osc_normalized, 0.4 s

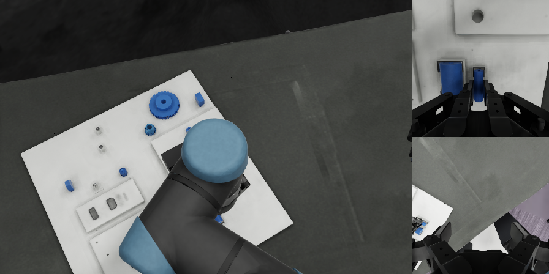R 325 -254 320, 1 -2 -100, -66 -75 0, 85. L 416 8 46, 1 -1 -100, 29 -96 1, 14. Camera 239 64 777, 39 -10 -91, -24 -97 0

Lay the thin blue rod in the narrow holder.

[0.000, 0.000, 0.000, 0.000, 0.000, 0.000, -1.00, 0.000, -0.001, -0.017, 0.000, 0.000, 0.000, 1.00]
